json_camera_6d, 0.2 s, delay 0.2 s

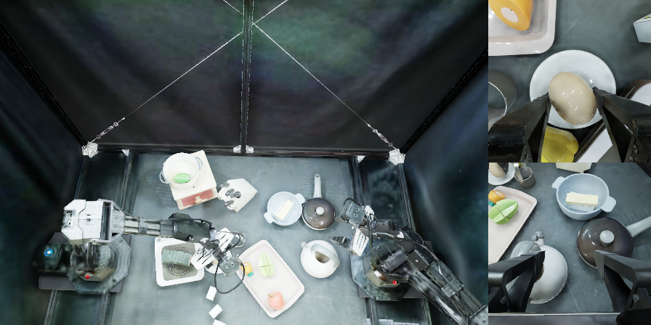R 288 211 1139, -67 6 74, 44 -77 46, 59. L -92 318 1202, 13 56 82, -72 62 -32, 42. Camera 1247, 2 -44 -90
{"right": {"position": [0.288, 0.211, 1.139], "rotation": [-0.605, -0.629, -0.488, 0.436, -0.775, 0.458], "gripper": 0.059}, "left": {"position": [-0.092, 0.318, 1.202], "rotation": [0.685, 0.546, -0.482, -0.717, 0.621, -0.316], "gripper": 0.042}}

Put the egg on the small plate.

{"right": {"position": [0.288, 0.211, 1.139], "rotation": [-0.604, -0.629, -0.488, 0.436, -0.774, 0.459], "gripper": 0.059}, "left": {"position": [-0.094, 0.318, 1.205], "rotation": [0.693, 0.542, -0.476, -0.711, 0.625, -0.322], "gripper": 0.055}}
